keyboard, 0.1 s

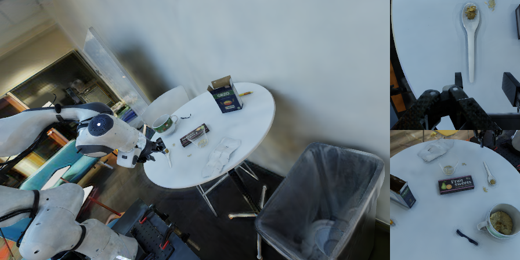R -422 414 619, -14 84 52, 96 -1 28, 50. Camera 515, -29 50 82, 87 50 0

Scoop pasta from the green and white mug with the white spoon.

> x1
